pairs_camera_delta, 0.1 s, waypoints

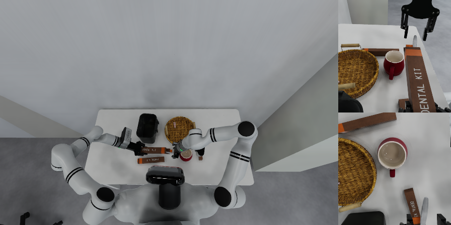R 31 241 1037, -27 41 87, -19 86 -47, 43. L -151 240 1079, 72 38 58, -4 86 -52, 35. Camera 1269, -2 -49 -87

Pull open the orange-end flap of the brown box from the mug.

R: position x=-3 y=+8 z=+9 rotation rx=+0.0 ry=-0.2 rz=+0.6 grip=-1 | L: position x=+0 y=+0 z=+1 rotation rx=+0.0 ry=-0.1 rz=+0.1 grip=-11
